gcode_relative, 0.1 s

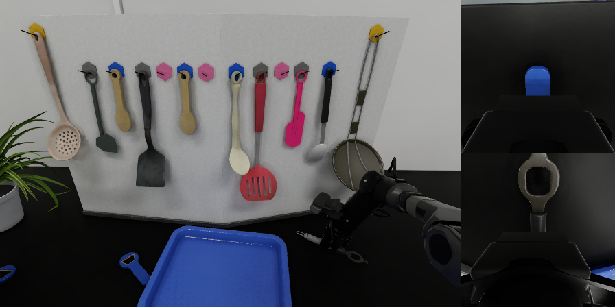R 476 -303 38, 20 28 -94, -80 60 1, 16. L 368 539 33, 17 -2 -99, 9 100 -1, 29. Camera 1 -12 549, 90 -4 -43, -5 -100 0

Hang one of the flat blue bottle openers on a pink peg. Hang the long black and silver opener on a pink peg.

T1 G91 G1 X1.7 Y2.9 Z16.5 A-0.8 B-2.8 C-3.8 S0.0
T2 G91 G1 X7.3 Y-13.7 Z19.4 A1.5 B-2.2 C0.1 S0.0
